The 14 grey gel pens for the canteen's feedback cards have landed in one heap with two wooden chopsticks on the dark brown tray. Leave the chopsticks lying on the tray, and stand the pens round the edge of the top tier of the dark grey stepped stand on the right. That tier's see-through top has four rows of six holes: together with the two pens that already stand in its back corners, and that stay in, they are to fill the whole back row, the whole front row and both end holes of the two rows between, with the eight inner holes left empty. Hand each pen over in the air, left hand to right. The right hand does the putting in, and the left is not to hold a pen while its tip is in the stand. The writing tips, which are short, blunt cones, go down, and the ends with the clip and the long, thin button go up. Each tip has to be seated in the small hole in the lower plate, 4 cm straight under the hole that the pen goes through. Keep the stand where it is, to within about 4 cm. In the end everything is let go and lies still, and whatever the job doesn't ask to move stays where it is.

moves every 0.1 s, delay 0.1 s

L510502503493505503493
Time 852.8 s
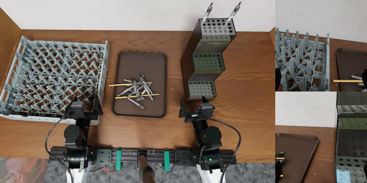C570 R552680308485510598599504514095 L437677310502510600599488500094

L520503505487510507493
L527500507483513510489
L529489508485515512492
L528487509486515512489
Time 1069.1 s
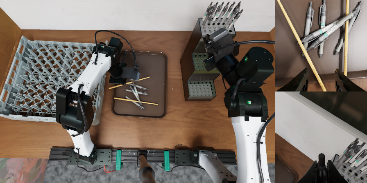C570 R549615342465518592584463539010 L477695334530595493481498402030

R520461526487496528491 L503505494499504497500
R519466528488497527491 L503505495499503497500
R509491536490497519491 L502503496
R501512544493497512491 L502501498
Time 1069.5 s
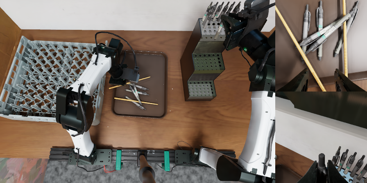C570 R559602351460519590591491542010 L478696333531595491477499403030

R497524542495497507491
R496523537497498504491
R493514522498498502491
R492508511498498501491
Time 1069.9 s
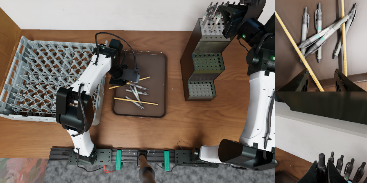C570 R561607363459519589591500542010 L479697332533594490476498403030

R493506507
R494505506
R494505506
R494505506
R496504505
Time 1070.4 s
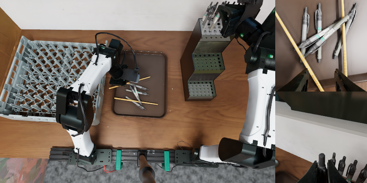C570 R560609364458519588590500543010 L479697332533594490476498403030

R498501503
R499498501
R500497500
hold
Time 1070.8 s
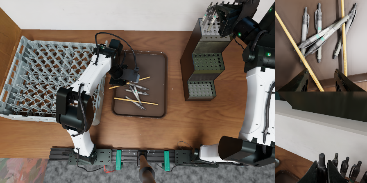C570 R559609365457520588590501544010 L479697332533594490476498403030

hold
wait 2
R500501502501500501491 L501501499498490501500
R500503505 L503503499496481501500
R500506507 L503503498494474501500
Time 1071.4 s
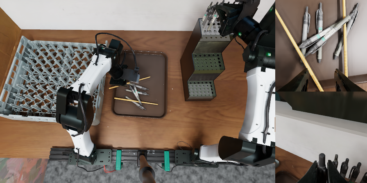C570 R559608366457518588590501544010 L479698333533594491480498402030

R500511508 L504500497494470501500
R500512507 L505499497493469501500
R500511505 L506499496493468501500
R500512503 L506501497493468501500
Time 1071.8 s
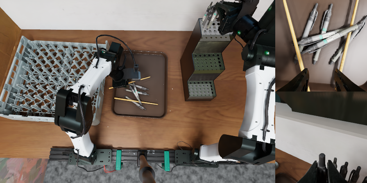C570 R559609367456517588590501544010 L480700332534594495508492401030

R500515502 L505501496492467502500
R500519502 L504501497492467502500
R500521500 L504501498493467502500
R500515499 L503501498493467502500
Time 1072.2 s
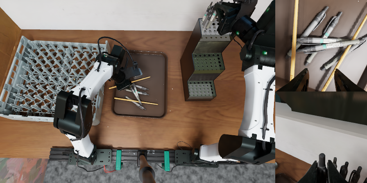C570 R559611368456517588590500544010 L482701331534594499538485409030

R500511498 L503501498493467503500
R500506497 L503502498493466503500
R500506497 L503502499494466503500
R500506497 L502502499494466503500
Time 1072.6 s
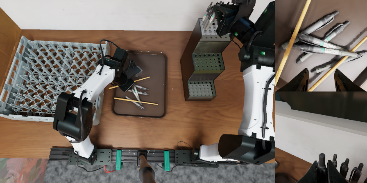C570 R559613369456518588590501544010 L483703330533594502565480426030

R500503496 L502501499494466503500
R499499496 L502501500494466503500
R499496496 L502502500494466503500
R500496497 L501502500494466503500
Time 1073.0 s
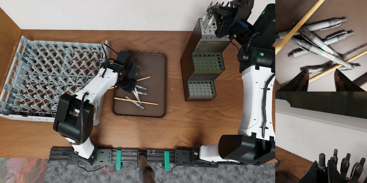C570 R559615368456519588590502544010 L485705330530595505585476452030

L501502500494466503500
L501502500495466503496
L501503500495466503500
L501504500495466503500
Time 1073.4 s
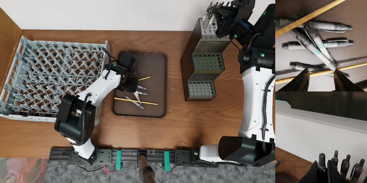C570 R559614368456518588590501544010 L487706329526596507595475483028

L501503501495466503500
L501504501495466503500
L500506500494466504500
L500508501494467504500
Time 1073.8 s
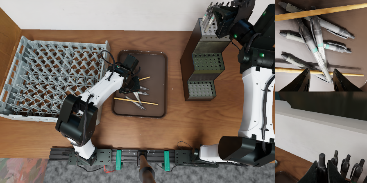C570 R559614368456518588590501544010 L488707328523597508596476515027

L501510501494468504500
L501518503495476504500
L502526505497483504500
L500522505499490504500
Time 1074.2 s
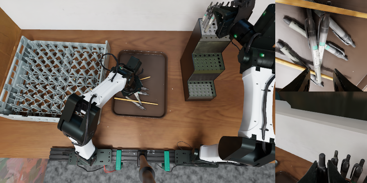C570 R559614368456518588590501544010 L490709328520597509588478541027

L497516500498494505500
L496511499499497505500
L496509500499498505500
L496509500499499505500
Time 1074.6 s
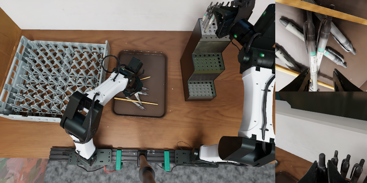C570 R559614368456518588590501544010 L490712329520598509586478547027

L496509500499499505500
L497507500500499504500
L498503501
hold
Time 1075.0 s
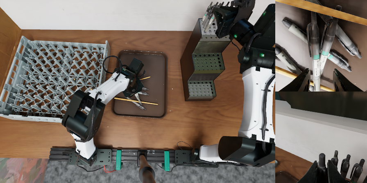C570 R559614368456518588590501544010 L490714328516598509586481547027

hold
hold
hold
hold
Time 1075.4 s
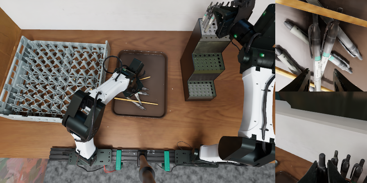C570 R559614368456518588590501544010 L489714329515598509586482548027

R500502501 L501505500499501500500
R500503502500500501491 L502509499498501500500
R500504502 L501512498497501501500
R500505502 L501512498497501501500
R500506502 L501510499
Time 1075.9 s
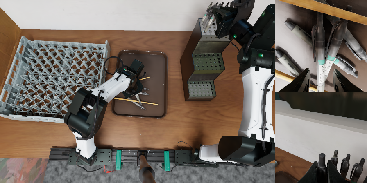C570 R559615368456518588590501544010 L489718328513599506586485548027

R500506502 L501509499498500500500
R500505501501500498491 L501507499498500500500
R500503501502500496491 L501508498
R499501500502500496491 L501507498
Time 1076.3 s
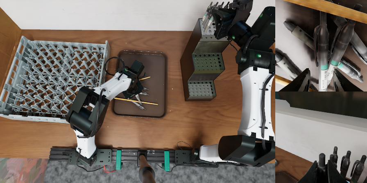C570 R559617369456518588590502544010 L489720327512599505587487548027

R499500500502499497491 L501507498
R499500499500500501491 L500507498
R499500499498501506491 L500507498
R499499499498501506491 L501507498
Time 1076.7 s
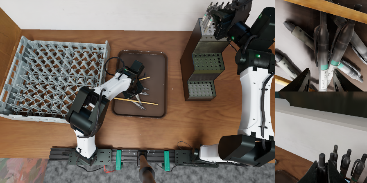C570 R559618369456518588590502544010 L489720327512599505587487548026

R499498498499501504491 L500507498
R499499498501500500491 L500507498
R499500497502499497491 L500507498
R499501497503499497491 L500507498
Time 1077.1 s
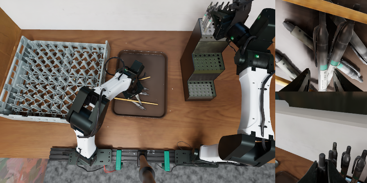C570 R559619369457519588590505543010 L489720328513599505587487548026

R499500497503499497491 L500506498
R499499497503500497491 L500506498
R499497497502500497491 L500506498
R499495497502500498491 L500506498
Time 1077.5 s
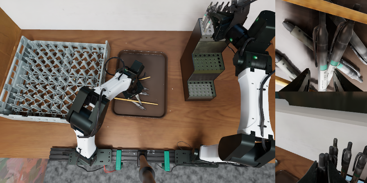C570 R559621369457519588590505543010 L489720328513599505587486548026

R498494497502499498491 L500506498
R498494497502499498491 L500506498
R498494497502499498491 L500506498
R499494497 L500506498
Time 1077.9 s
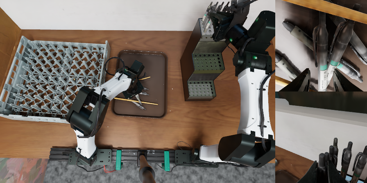C570 R559621369457518588590504543010 L489720328513599505587486548026

R499495498 L500506498
R499496498 L500506498
R499497499 L500506498
R500498499 L500506498
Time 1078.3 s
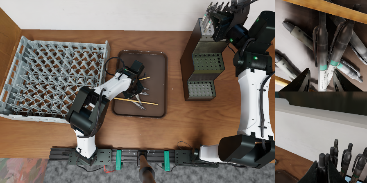C570 R559620369457518588590502544010 L489720328513599505587486548026

L500506498
L500506498
L500506498
L500506498
L500506498
L500506498
L500506498
L500506498
L500506498
R500502500 L501494501501501499500
R500505500 L503481504505501497500
R500509500 L503465504507501496500
R500514501 L502449505508500495500
R500519501 L505438499511500500500
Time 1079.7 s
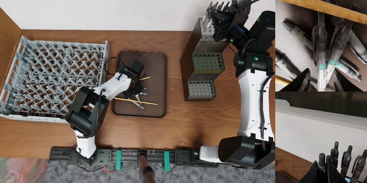C570 R559619368457516589590501544010 L489718327513599505586486548026

R500522502 L509435496513500505500
R500522502 L515441492516499512500
R500521501 L516449491518497516500
R500517500 L514454490519494519504
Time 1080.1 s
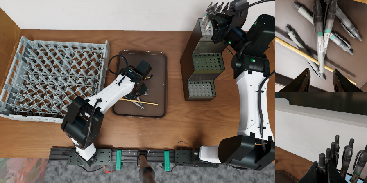C570 R559622368457517589590501544010 L492705321503599510589492544026

R500514500 L512454492520493520500
R500512501499500500514 L507462502518493513500
R500510501499500500509 L502475511514493506500
R500511501499500500505 L495486511509494503500
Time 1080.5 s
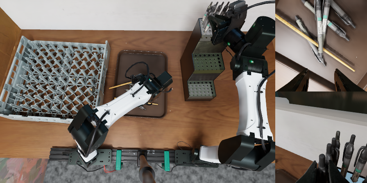C570 R559624368457516589590501544016 L498696315485596523590503544029

R500511502 L495488510506496501500
R500508501 L497487508505497500500
R500506501 L498487507504498499500
R500503501 L499489505503499499500
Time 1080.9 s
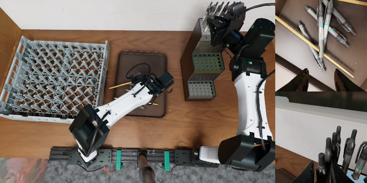C570 R559626368457517589590501544018 L497695316482595527588504547029

L499492504
L499493502
R504499490 L499494502
R507498479 L499495501
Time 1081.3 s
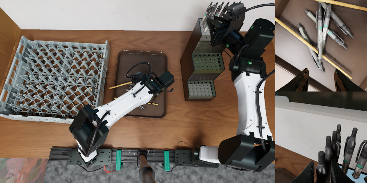C570 R559626368457517588590502544018 L497694317481594528588503548029

R501493468500500500504 L499496501
R496487461 L500496500
R495488472 L500497500
R499494486 L500498500
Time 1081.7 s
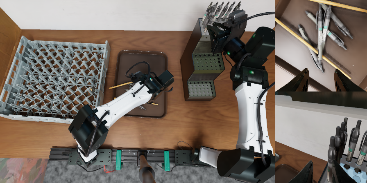C570 R558624359457517589590502543021 L497693318482594528588503548029

R501503496
R502507499
R502505499
R501504499
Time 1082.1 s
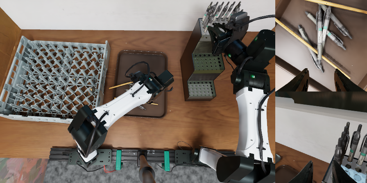C570 R558623357457516589590501543021 L497693318482594529587502548029

R502503499
R502502500
R502502500
hold
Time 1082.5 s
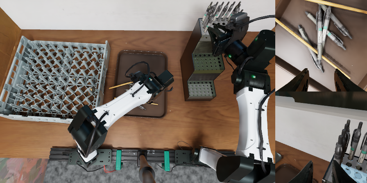C570 R558623356457517588590502544021 L497693318482594529587502548030

hold
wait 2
L497518508491500497500
L493535517483499495500
L491550522476500494495
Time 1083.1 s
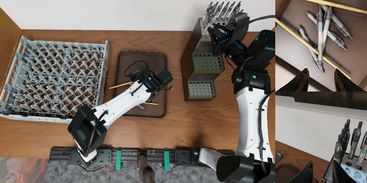C570 R558624356456517588590502544021 L495694319483595525587502549030

L496561520472502493495
L502557509478504493500
L506548501486504494500
L508530496492504496500
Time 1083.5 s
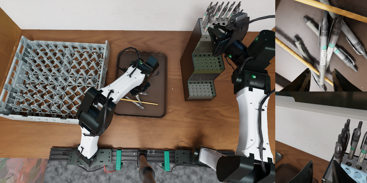C570 R558624356456517588590502544021 L491709328488599505586508551025

L504522491493503499500
L502520489493502501500
L501520489493501501500
L501520490494501501500
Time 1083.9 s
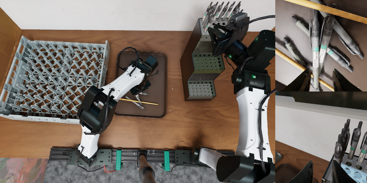C570 R558624356456517588590502544021 L492710328491600503587506549025

L500520490494501502500
L499517491495500502500
L499510494497500501500
L500504497
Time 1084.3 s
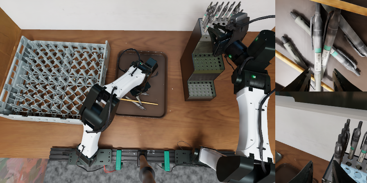C570 R558624356456517588590502544021 L492714327490599499587509548025

hold
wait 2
L504500496498500500500
L509500491496500499500
L509499493497500499500
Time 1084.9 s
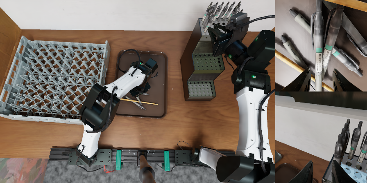C570 R558624356456517588590502544021 L492715326490600497587510548025

L508498496
L506496500
L504495501
L504495502
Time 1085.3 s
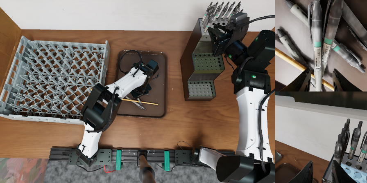C570 R558624356456517588590502544021 L493716324491599495588510547025

L504495502
L505495503
L504496503
L502498501
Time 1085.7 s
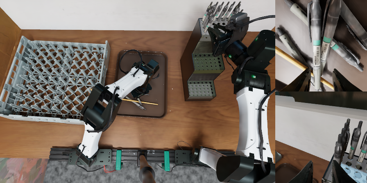C570 R558624356456517588590502544021 L494715324491599495587510548025

hold
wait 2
L498503500499500501500
L496506499498500501500
L495509499497500502500
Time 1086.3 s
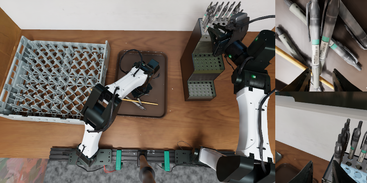C570 R558624356456517588590502544021 L494715324491599495587511548025

L495510498497500502500
L495510499497500502500
L496509499
L496507500498500501500
